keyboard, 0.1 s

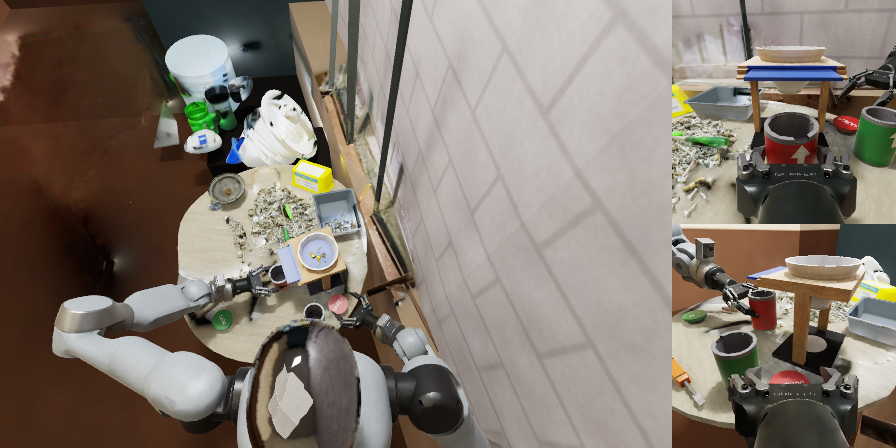R 22 1207 308, -68 47 56, 64 0 77, 85. L -186 1213 400, 88 34 33, 35 0 -94, 71. Camera 1281, 0 89 45, 100 -1 0

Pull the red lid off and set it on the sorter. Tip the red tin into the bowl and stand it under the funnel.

L> d12 f2 w5 x40
